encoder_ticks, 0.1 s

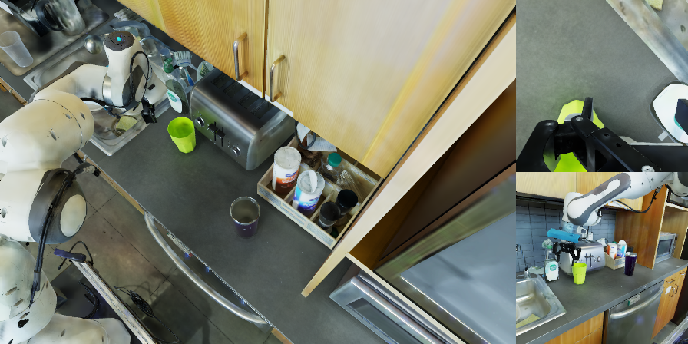R joints 30 23 2 -100 2 131 77, 580 381 270, 10 12 -99, 71 69 15, 79. Camera 276 -331 1181, 35 30 -89, 66 -75 1
2395,2310,2073,913,2071,3540,2919,79

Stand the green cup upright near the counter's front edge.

2361,2261,2079,872,2081,3503,2825,78
